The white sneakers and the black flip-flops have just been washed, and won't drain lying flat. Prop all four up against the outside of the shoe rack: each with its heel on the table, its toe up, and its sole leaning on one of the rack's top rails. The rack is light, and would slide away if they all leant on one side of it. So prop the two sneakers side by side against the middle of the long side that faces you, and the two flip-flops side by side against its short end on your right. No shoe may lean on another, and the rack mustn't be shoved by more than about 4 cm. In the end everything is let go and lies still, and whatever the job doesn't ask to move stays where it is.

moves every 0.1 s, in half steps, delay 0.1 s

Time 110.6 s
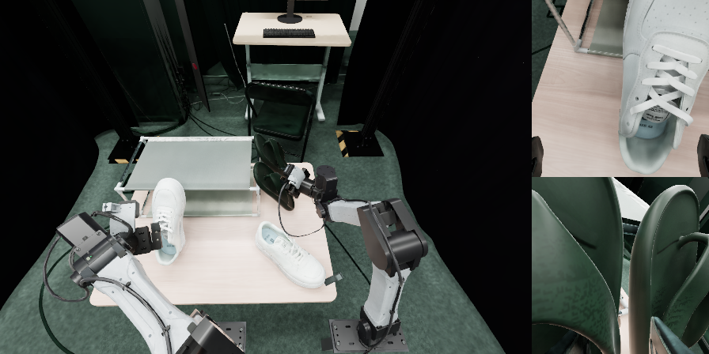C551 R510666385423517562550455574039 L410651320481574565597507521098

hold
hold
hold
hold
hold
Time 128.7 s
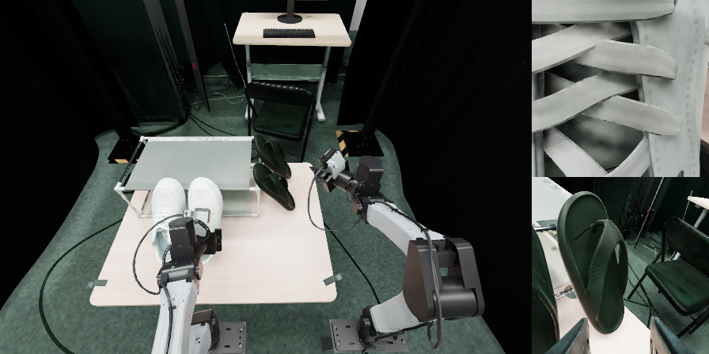C551 R539647380438521576569468565039 L449675333499567574600502500082

L502526501
L500522500
L500516500
L500512500501500498517
L502514501501502498517
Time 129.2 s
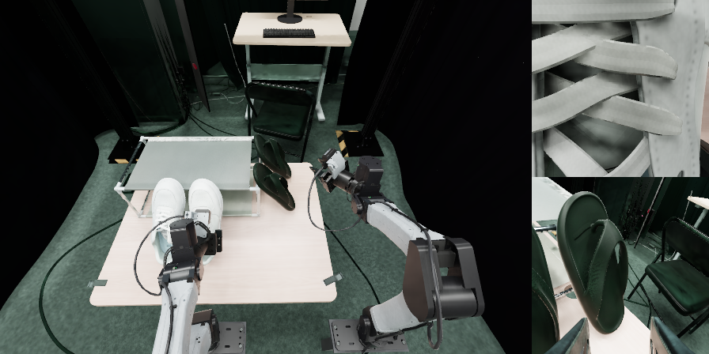C551 R539647380438521576569468565039 L448677333499566575600502500082

L502514499500502500515
L504530487490502497500
L504542478485500495500
L504538478485500495500
L503530482486500498500
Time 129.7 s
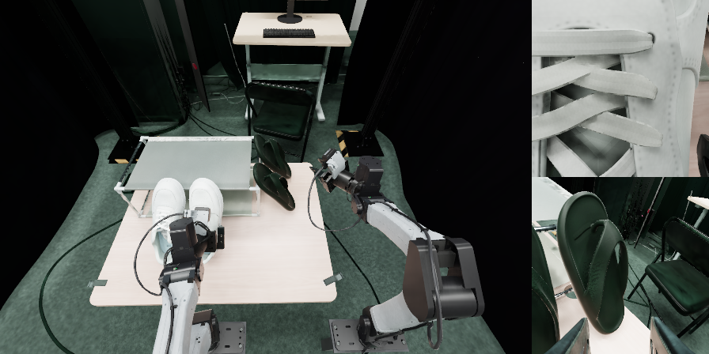C551 R539647380438521576569468565039 L448675335499562578600503499097

L502520486490500499500
L500514492492500498500
L500510494
L499504498
hold
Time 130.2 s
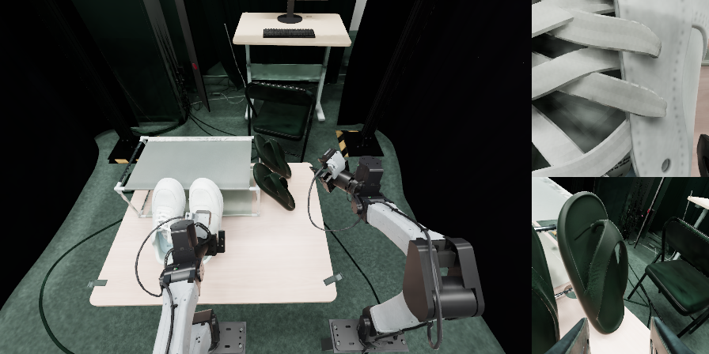C551 R539647380438521576569468565039 L449678333500566575600501499097

hold
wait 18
L500480500
L501462496
L502442492
L503434484
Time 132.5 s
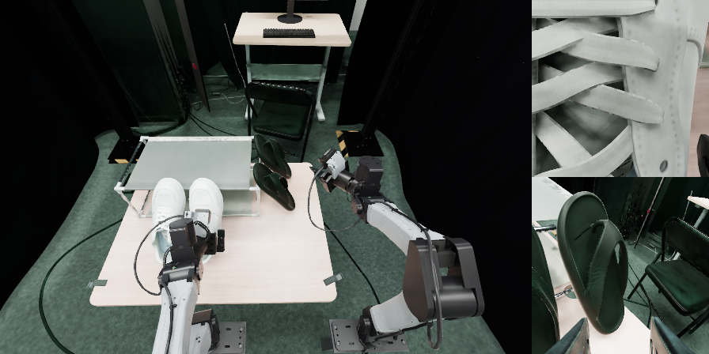C551 R539647380438521576569468565039 L449675333500566575600501499097

L504438474
L504446466494500500500
L505440456492500500500
L507432448490500499500
L506420452490500497500
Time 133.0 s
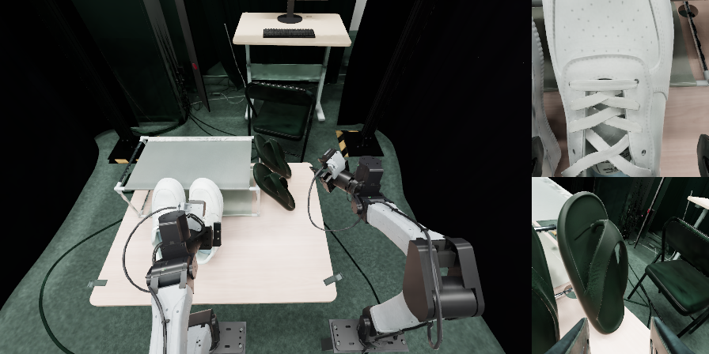C551 R539647380438521576569468565039 L448658331499563578600503500097

L507418456490500497500
L506456466488502497500
L508494473486502498500
L506524479484502497500
L507526483487502496500
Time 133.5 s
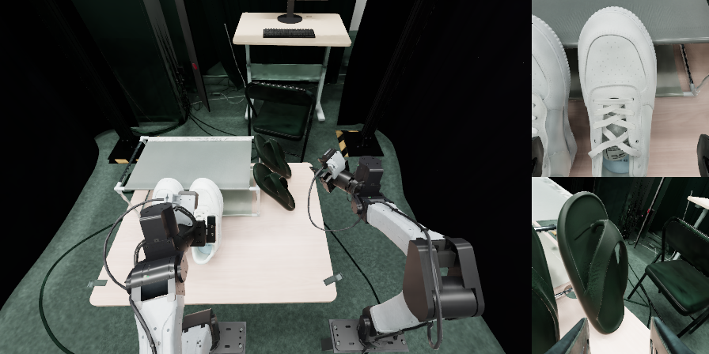C551 R539647380438521576569468565039 L449642326498561579600503500097

L505518489492502498500
L504512493494500498500
L502510494
L501508496
L501506498
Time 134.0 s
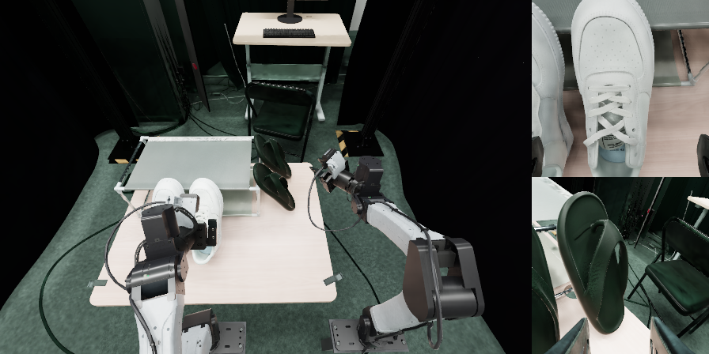C551 R539647380438521576569468565039 L449644325499565576600502499097

L501504498
hold
hold
hold
hold
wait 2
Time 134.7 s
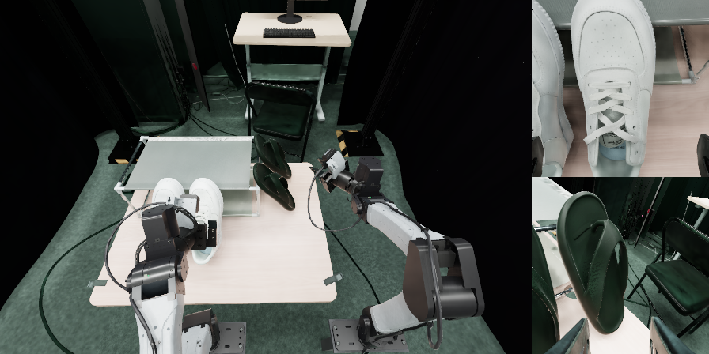C551 R539647380438521576569468565039 L449645325499565576600502500097

hold
hold
hold
hold
hold
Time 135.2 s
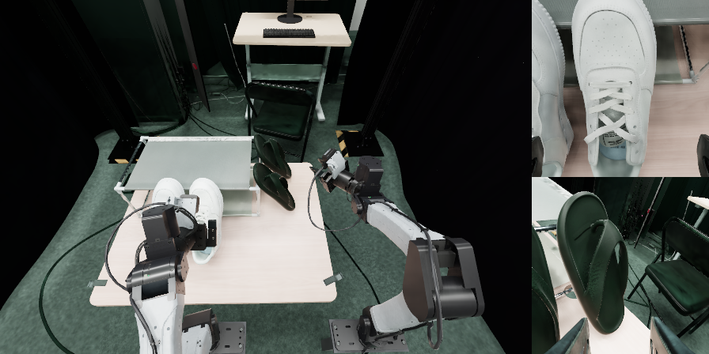C551 R539647380438521576569468565039 L449645325499565576600502500097

hold
hold
hold
hold
hold
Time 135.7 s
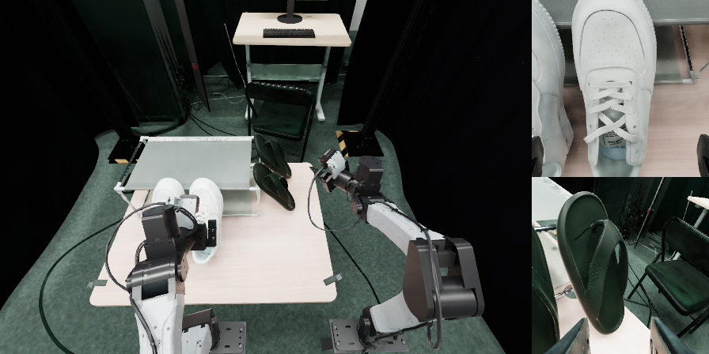C551 R539647380438521576569468565039 L449645325499565576600502500097

hold
hold
hold
hold
hold
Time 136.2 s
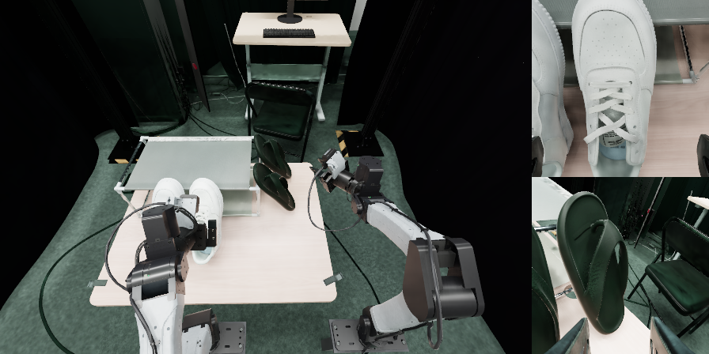C551 R539647380438521576569468565039 L449645325499565576600502500097

done
